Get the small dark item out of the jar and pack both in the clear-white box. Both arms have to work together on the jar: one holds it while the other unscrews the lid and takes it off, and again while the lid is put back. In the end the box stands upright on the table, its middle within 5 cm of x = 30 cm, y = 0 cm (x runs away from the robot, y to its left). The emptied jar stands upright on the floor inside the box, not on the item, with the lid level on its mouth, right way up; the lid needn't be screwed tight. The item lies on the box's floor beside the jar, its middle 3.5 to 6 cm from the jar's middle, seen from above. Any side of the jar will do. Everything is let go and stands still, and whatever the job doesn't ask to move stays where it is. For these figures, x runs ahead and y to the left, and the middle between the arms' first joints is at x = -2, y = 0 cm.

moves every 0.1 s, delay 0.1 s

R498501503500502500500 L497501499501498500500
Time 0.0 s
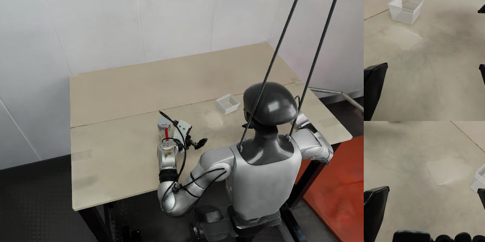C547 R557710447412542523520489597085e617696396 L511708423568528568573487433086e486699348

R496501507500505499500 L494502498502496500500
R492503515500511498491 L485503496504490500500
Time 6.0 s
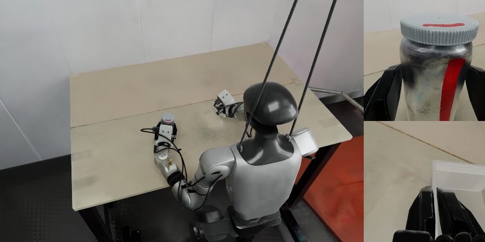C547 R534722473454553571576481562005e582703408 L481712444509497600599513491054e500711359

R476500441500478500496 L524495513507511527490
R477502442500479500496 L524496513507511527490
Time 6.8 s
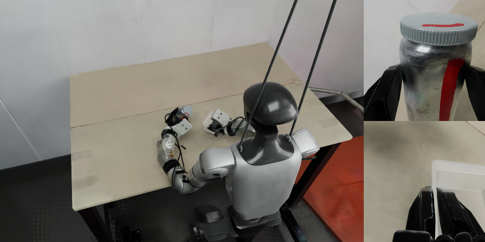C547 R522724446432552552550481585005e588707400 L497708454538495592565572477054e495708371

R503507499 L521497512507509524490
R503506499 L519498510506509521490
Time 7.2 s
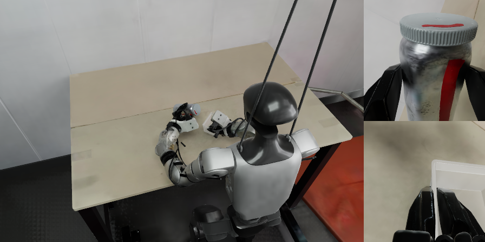C547 R522725446432552551549481585005e588708400 L504708458551501586537590477054e492705377

R504504500 L504497504502501504490
R503504500 L501496503
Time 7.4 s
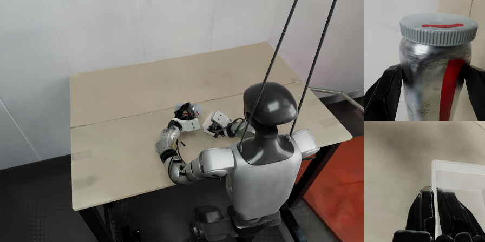C547 R522726446432553551549481585005e589708400 L505708459552503585533591477054e492704378

R503503500 L499495501
R502501501 L498495501
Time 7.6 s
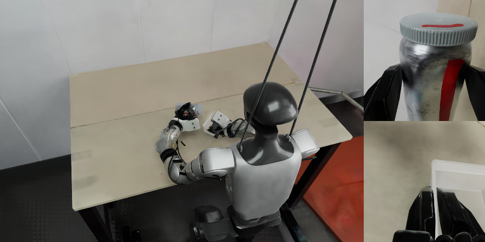C547 R522726446432553551549481585005e589708400 L505708459552503585532592477054e492704378

L498495501
L498496502
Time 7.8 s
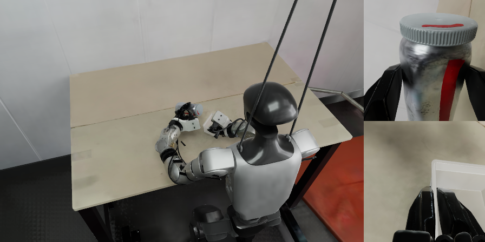C547 R522726446432553551550481585005e589708400 L505708459552503585532592477054e492704378

L498496502
L499496501
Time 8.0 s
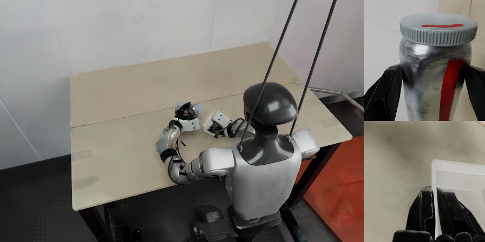C547 R522726446433553551550482585005e589708399 L505708459552503585532592477054e492704378

L499497500
L500498500
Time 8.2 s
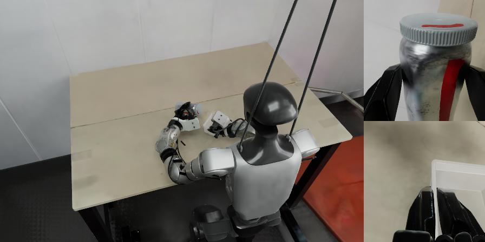C547 R522726446433553551550482585005e589708399 L505708459552502586533592478054e492704378

hold
hold
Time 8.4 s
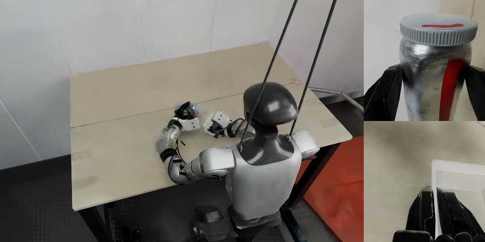C547 R522726446433553551550482585005e589708399 L505707459552502586533592478054e492704378

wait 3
R500501499500500500522
R500501499500500500522
R500500500500500500515
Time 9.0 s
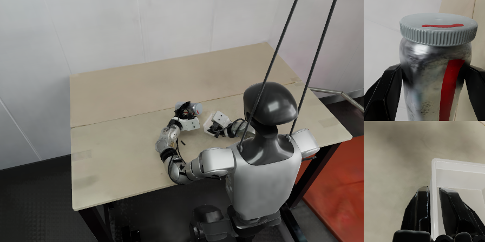C547 R523727446433554551550482585024e589708399 L505707459552502586533592478054e492704378

R499498500
R499498500
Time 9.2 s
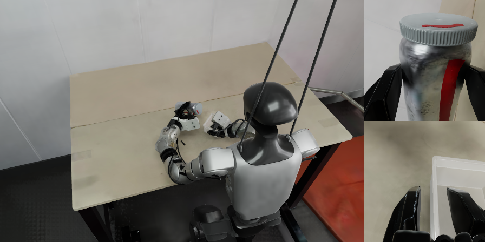C547 R523727446433554551550482585025e589708399 L505707459552502586533592478054e492704378

R499498500
R499498500
R499495500
R500492500
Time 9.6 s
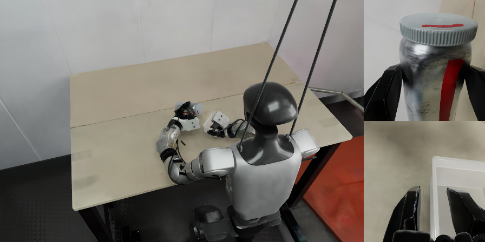C547 R523727446433554551550482585025e589708399 L505707459552502586533592478054e492704378

R501484499500500501508 L502500501
R502478499500500501508 L504499501
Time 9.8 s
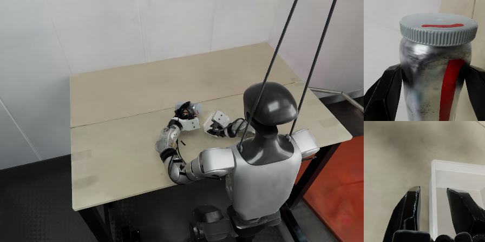C547 R523725446433553552550481584027e589708400 L505707459552502586533592478054e492704378

R505472500497500504513 L508500502
R507470500494501506509 L512501503
